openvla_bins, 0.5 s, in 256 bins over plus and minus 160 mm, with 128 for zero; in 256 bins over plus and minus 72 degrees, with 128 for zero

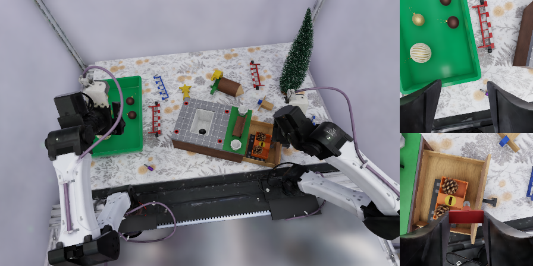R 288 -4 787, 7 -31 95, 100 4 -7, 42. L -288 -37 735, 8 -36 93, 100 5 -6, 63. Camera 881, -2 -46 -89

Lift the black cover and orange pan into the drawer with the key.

128 128 128 128 128 128 0 128 128 128 128 128 128 192
